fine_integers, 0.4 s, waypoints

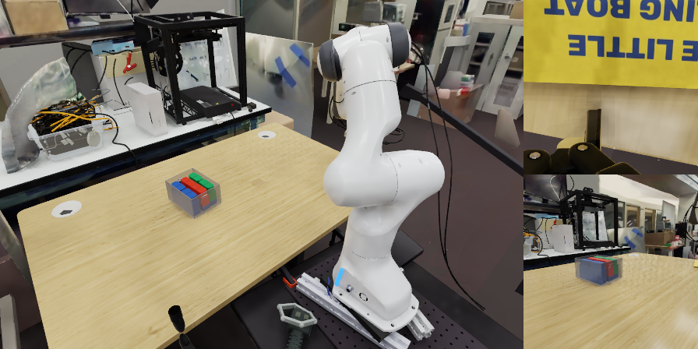R 404 -471 8, 0 1 -100, 94 33 1, 75. Camera -309 514 693, 70 -46 -55, -55 -84 0
40359,-47072,751,-18187,-25604,-115,7520

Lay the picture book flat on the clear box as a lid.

39670,-45113,1047,-18178,-25615,-76,7478
